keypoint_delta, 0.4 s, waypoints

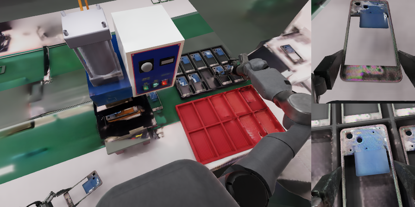R 469 852 704, -18 81 55, 95 0 30, 76. L -372 807 -45, 63 58 52, 64 -1 -77, 76. Camera 880, 0 88 47, 100 0 0

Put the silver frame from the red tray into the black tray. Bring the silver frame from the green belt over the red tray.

R500509500509502501491501495 L500500500492500509508500490
